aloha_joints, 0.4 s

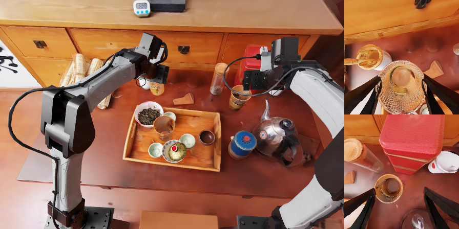R joints 3 104 87 -37 0 0, 478 -285 169, 58 3 -81, 6 -100 1, 89. L joints -24 125 111 -40 -8 -10, 525 99 139, 58 -12 -81, -20 -98 0, 73. Camera -17 -1 709, 53 4 -85, 5 -100 -1
[-0.422, 2.187, 1.935, -0.696, -0.131, -0.174, 0.74, 0.051, 1.820, 1.524, -0.651, 0.001, -0.008, 0.90]

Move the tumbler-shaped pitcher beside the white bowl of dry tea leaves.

[-0.429, 2.014, 2.007, -0.902, -0.104, -0.144, 0.69, 0.051, 1.820, 1.524, -0.651, 0.001, -0.008, 0.91]
